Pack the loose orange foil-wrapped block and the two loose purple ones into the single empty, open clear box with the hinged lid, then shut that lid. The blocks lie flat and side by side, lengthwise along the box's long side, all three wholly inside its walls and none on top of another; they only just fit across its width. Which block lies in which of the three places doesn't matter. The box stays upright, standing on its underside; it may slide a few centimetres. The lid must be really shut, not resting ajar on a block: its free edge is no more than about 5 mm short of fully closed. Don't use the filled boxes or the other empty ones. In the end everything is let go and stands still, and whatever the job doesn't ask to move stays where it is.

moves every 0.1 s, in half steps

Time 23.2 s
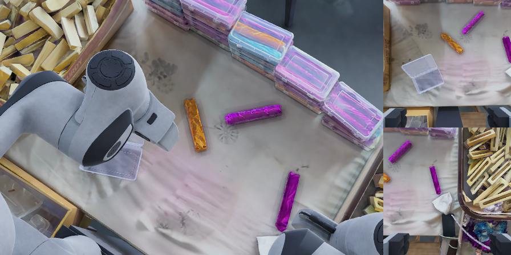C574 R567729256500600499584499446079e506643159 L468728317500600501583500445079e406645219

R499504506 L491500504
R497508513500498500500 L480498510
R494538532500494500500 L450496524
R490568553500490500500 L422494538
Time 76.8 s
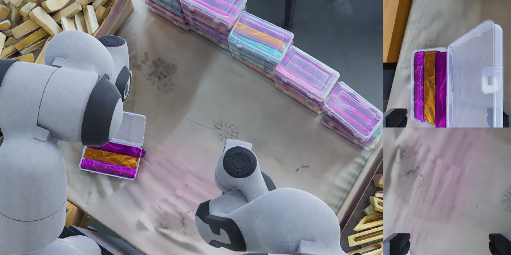C574 R522802298500600500519500598078e537658238 L441814342490588453516548586078e443667307

L487426415
L483448406
L482466404
L480486402
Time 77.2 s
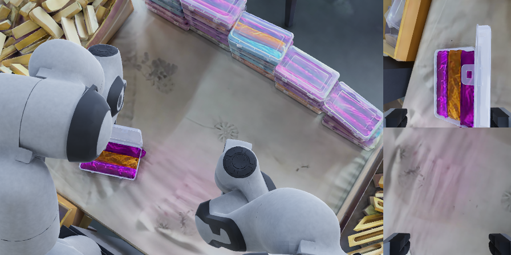C574 R522802298500600500519500598078e537658238 L439807331491588453516548586078e441658300

L480498404
L481512406
L482522412
L486536419
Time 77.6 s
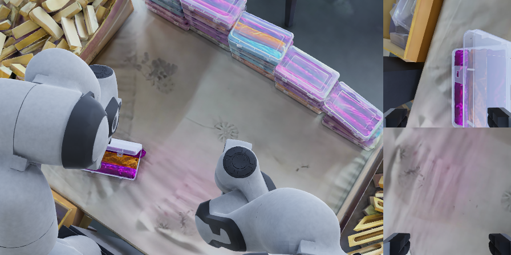C574 R522802298500600500519500598078e537658238 L436809318490588453516548586078e441656297

L489546425
L493554436
L495562446
L499552464
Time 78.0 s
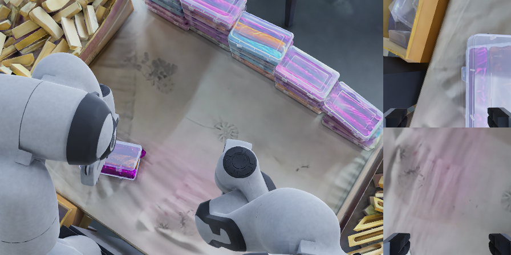C574 R522802298500600500519500598078e537658238 L434814310490588454516547587078e442658300

L501550473
L500548480
L502538487
L502536489
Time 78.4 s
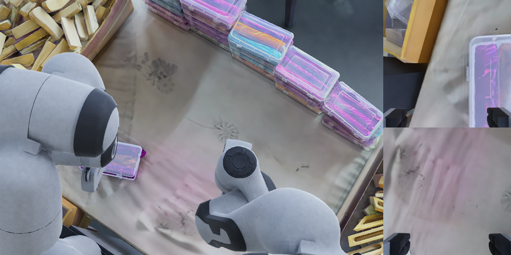C574 R522802298500600500519500598078e537658238 L433819307489588454516547587078e443662303

L504536491
L507536494
L507538496
L508536498
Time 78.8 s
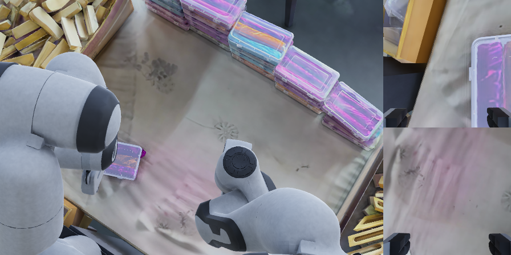C574 R522802298500600500519500598078e537658238 L433821306489588454516547587078e443664305

L506536501
L506538501
L509538502
L508532500
